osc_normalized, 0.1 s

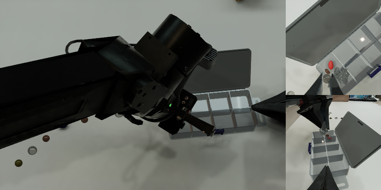R 354 -184 29, 9 97 -23, 100 -9 -1, 0. L 352 -46 35, 34 -24 -91, -58 -81 0, 12. Camera 5 0 695, 49 -1 -87, -1 -100 0

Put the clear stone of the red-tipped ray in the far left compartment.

[0.000, 0.000, 0.000, 0.001, 0.000, -0.006, 1.00, -0.003, -0.006, -0.031, -0.002, 0.003, -0.003, 0.82]
